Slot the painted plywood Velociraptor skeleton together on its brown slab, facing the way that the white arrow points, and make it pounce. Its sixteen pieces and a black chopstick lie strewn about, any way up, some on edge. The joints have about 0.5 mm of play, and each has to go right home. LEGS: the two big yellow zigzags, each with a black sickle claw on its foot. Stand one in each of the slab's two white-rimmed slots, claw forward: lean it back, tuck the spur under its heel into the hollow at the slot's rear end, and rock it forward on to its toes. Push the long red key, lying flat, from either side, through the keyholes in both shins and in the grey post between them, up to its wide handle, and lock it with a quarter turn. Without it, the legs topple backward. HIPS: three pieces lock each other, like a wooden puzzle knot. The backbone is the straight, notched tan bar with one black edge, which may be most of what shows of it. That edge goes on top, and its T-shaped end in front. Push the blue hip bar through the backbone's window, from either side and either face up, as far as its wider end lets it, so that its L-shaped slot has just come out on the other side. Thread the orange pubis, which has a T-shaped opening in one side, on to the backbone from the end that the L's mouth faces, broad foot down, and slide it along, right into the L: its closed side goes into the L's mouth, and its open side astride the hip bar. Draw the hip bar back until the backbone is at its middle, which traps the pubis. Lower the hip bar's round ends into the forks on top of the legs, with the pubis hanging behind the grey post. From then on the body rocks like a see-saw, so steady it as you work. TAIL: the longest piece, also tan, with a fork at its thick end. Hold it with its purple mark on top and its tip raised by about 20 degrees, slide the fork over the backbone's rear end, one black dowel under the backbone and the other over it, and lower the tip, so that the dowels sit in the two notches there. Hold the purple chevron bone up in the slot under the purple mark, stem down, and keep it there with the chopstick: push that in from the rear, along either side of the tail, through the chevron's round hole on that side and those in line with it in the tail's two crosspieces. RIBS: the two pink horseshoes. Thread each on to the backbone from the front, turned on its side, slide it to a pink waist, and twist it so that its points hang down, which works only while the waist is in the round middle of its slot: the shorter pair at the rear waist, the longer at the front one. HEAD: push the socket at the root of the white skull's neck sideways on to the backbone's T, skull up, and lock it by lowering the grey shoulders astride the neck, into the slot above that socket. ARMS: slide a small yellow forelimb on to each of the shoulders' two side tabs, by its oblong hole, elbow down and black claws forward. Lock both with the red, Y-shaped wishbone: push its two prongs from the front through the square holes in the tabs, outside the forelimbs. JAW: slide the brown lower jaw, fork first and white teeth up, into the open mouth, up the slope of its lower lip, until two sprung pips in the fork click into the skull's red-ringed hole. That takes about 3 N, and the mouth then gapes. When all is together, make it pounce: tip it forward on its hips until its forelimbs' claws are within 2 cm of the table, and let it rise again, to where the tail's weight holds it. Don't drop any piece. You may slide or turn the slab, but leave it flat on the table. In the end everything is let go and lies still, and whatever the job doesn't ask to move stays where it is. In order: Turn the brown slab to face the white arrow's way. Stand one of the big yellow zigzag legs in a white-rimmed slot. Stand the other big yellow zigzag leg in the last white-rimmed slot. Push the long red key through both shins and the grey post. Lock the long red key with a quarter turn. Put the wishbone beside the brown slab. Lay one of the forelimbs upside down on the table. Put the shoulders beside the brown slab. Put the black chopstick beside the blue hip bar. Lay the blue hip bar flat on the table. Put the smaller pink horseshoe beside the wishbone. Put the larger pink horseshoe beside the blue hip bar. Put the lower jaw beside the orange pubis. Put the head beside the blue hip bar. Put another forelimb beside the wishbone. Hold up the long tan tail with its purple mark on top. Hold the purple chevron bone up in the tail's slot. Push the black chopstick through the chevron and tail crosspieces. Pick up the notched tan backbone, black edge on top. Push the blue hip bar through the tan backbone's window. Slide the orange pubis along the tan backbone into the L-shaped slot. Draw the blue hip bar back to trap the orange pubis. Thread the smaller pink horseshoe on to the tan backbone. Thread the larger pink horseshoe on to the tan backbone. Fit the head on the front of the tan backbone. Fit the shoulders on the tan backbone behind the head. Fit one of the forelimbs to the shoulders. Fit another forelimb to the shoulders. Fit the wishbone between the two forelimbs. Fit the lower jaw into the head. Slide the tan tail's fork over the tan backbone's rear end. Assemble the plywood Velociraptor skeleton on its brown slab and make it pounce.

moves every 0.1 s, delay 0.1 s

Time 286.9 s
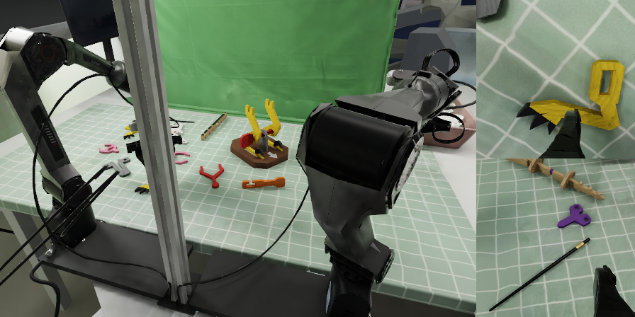C533 R589580400529566569592499461023 L443624429500600498594500535050

L503518503
L503518502
L502516502
L502512502
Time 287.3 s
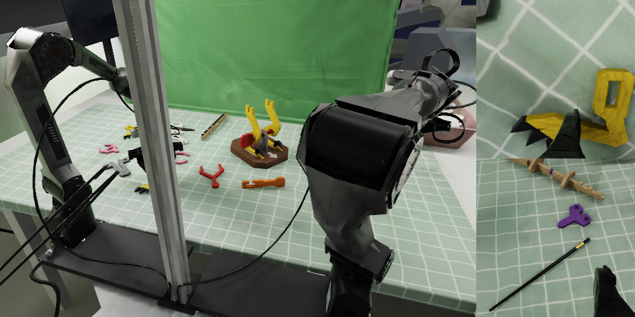C533 R589580400529566569592499461023 L443629429500600499594500535050

L503511502
L503511502
L502512502
L502512502
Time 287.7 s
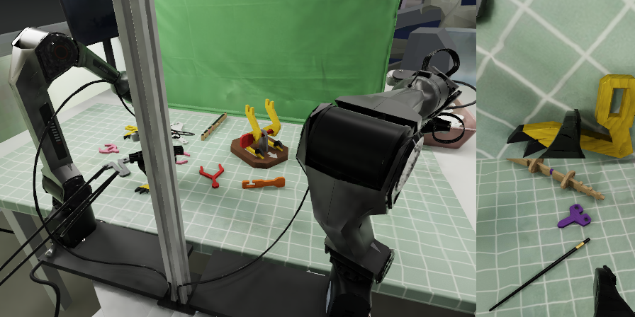C533 R589580400529566569592499461023 L443632429500600499594500535050

L502509502
L502506502
L502504502
L502504501
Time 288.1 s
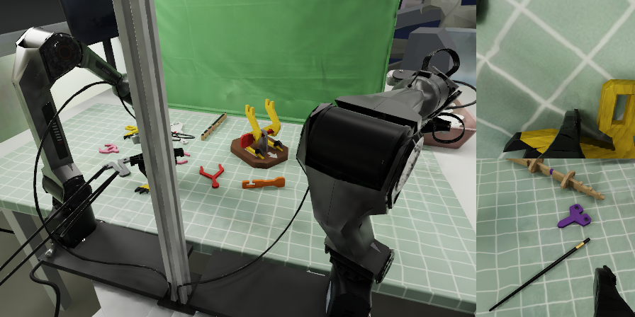C533 R589580400529566569592499461023 L444633429501600499594500535050

L502503501
L501502501
hold
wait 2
L501501500500500499460
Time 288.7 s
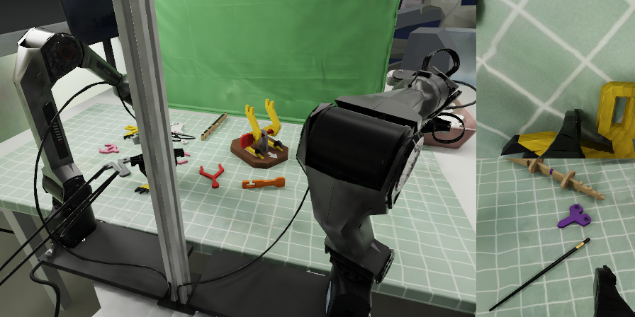C533 R589580400529566569592499461023 L444634429501600499594500535050

L501502500500500499460
L500501500500500500463
L499501500500500500475
L499501500500500500475
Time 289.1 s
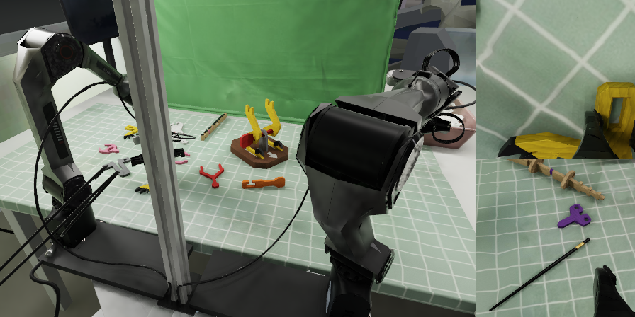C533 R589580400529566569592499461023 L444634430502600499594499535025

L500501500500500500475
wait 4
R488494507502498504540 L499493500
R475489514504496508540 L499484500
R464485519505495511540 L499476500
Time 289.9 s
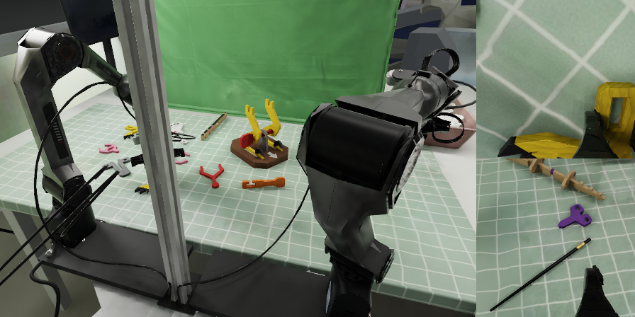C533 R588579401528566570592501462047 L444634429501600499594499535025

R472487515504496508524 L500478501
R471487512503496508511 L505481505504502498490
R467485511503495509500 L509485508508504497490
R460483513503494511500 L513484511510505495490
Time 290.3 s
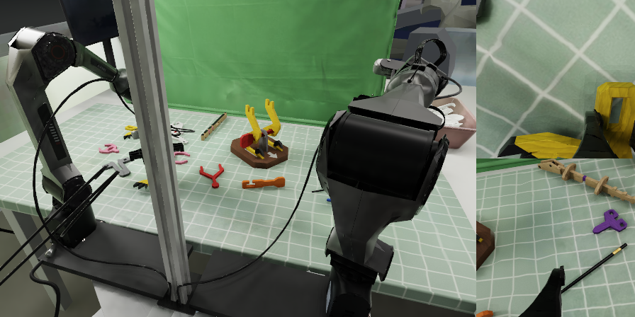C533 R578576407518565574593513467080 L444629429502600500594498535025

R470486509502496509500 L511486510509505496490
R470487507502496509500 L513487511510506495490
R466485505502495509500 L516487512512507494490
R459483506502494511500 L519486513514508493490
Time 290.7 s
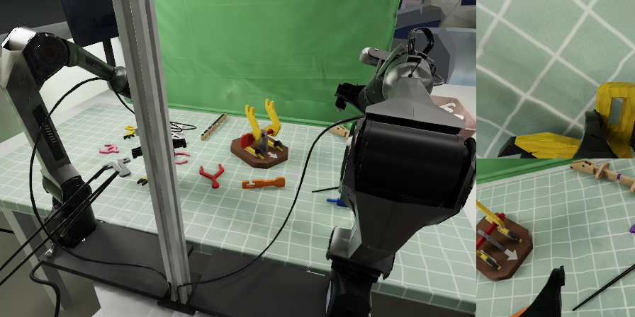C533 R567572410507564577593524472080 L448626432506600507595492531025

R469486504501496509500 L514488510511506495490
R469486501500496509500 L515487509511506495490
R466485500500495510500 L517486509512507494490
R459483499500494512500 L520484509513508493490
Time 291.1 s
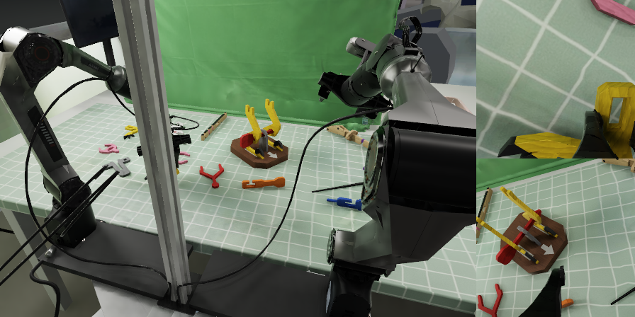C533 R555568412496562578591535477080 L452624434513598517596483522025

R470487499500496509500 L515486508510506494490
R470486496500496509500 L516485507510506493490
R466485493499496510500 L518483506511507493490
R459482492499495512500 L522481505513508492490
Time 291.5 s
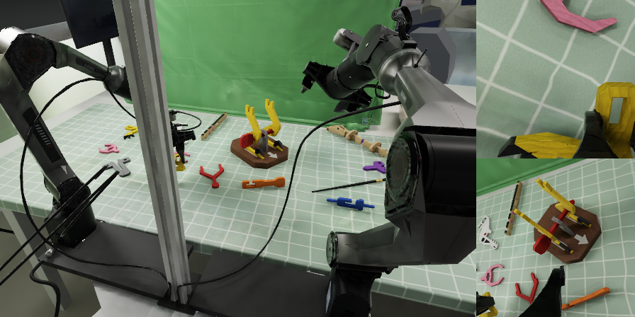C533 R544564412484561578587546481080 L457621436520595525596475515025

R470486493499496509500 L517484505510506493490
R472486491498496509500 L517482504510506493490
R469484488498495510500 L519480503511507492490
R462482485497495512500 L523478502512509491490
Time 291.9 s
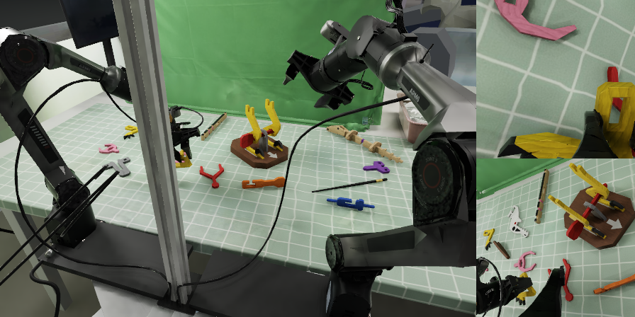C533 R533560409473560576581556485080 L462618437529590532595468505025

R472486488498496509500 L518481502510507492490
R474486486497497509500 L518480501509507492490
R472484483496496510500 L520478499510507491490
R466481479495495512500 L523475498512509490490
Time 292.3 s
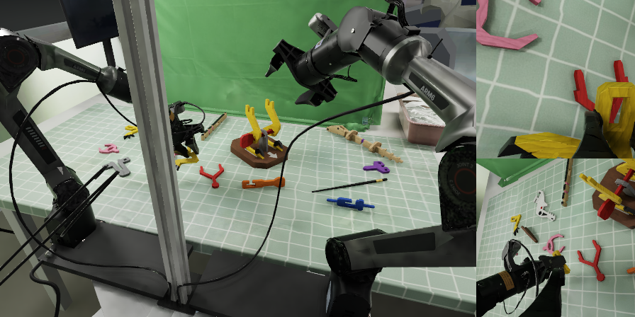C533 R522555405462558572575565487080 L468614437538585538592461496025

R476486485497496509500 L518479499509507492490
R478486483496496509500 L519477498509507491490
R476485479495495510500 L520475495509508490490
R470481474494495512500 L524472493511510489490
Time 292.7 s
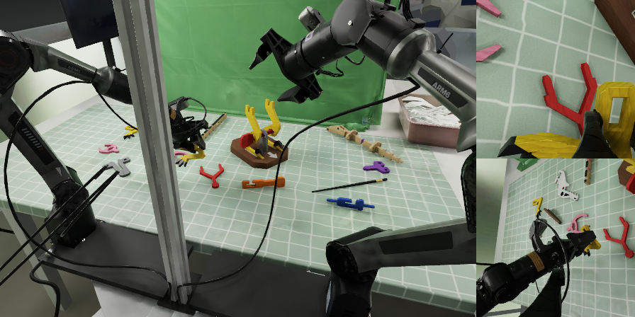C533 R512551400452556567567573487080 L473609436547578541588454486025

R471480471493495512500 L525469491511510488490
R473480470492495512500 L525468489511511487490
R477482471492495511500 L523469488511510487490
R478482469491495512500 L522467486511511487490
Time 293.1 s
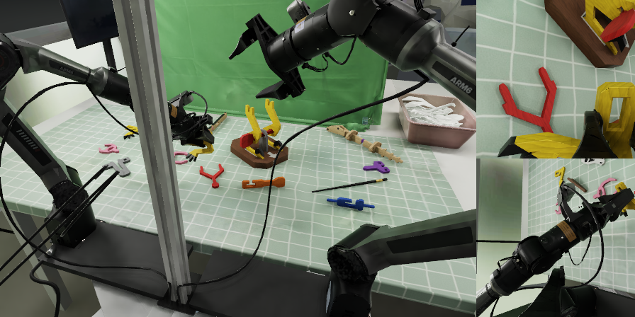C533 R502545390440554559557581484080 L480602433559568543580447472025

R479481466490495512500 L523465484511511486490
R483482469490495511500 L520467485510510487490
R485481468489495510500 L520465484510510487490
R486481466489495510500 L519463481511511486490
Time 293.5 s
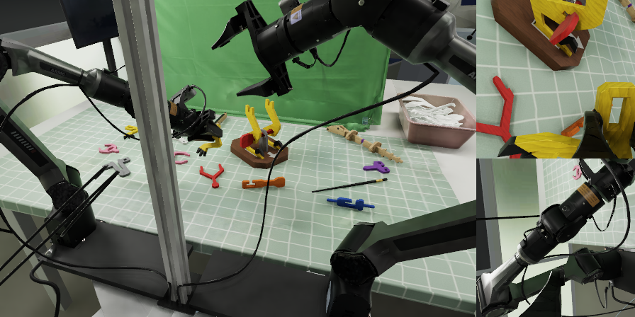C533 R494539379429551549546586478080 L487595429571556541570440460025

R488483468489495509500 L517465482510510487490
R491483468488496509500 L516463480511511486490
R493481466487495509500 L515460478511511485490
R495484471489496508500 L513464480510510487490
